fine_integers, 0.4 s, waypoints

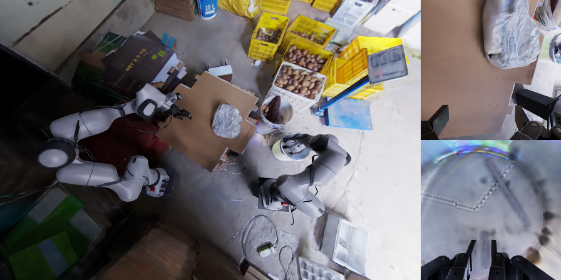R 419 -721 37, -1 14 -99, -25 96 14, 24. L 429 232 614, -8 -54 -84, -13 -83 54, 88. Camera 63 -2 1476, 25 6 -97, 10 -99 -3
41870,-72140,3701,-3949,30977,2171,2359,42938,23230,61379,25605,-1950,-593,8839

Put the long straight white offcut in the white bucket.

40579,-70978,17628,-5118,31066,1571,2367,42938,23207,61396,25606,-1935,-577,8840
